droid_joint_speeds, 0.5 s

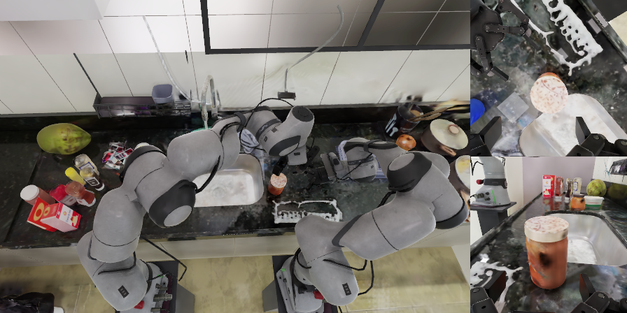R joints -74 42 38 -126 28 106 -150, 384 -342 74, -7 96 -28, 100 7 1, 88. L joints -48 29 -11 -89 8 118 69, 387 -266 207, 3 0 -100, -75 66 -2, 88. Camera -146 -29 1158, 53 -4 -85, -5 -100 1

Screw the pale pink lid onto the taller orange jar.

[-0.11, 0.01, 0.09, 0.03, -0.07, -0.05, 0.07, 0.00, 0.00, 0.00, 0.00, 0.00, -0.02, 0.00, 0.00, 0.00]
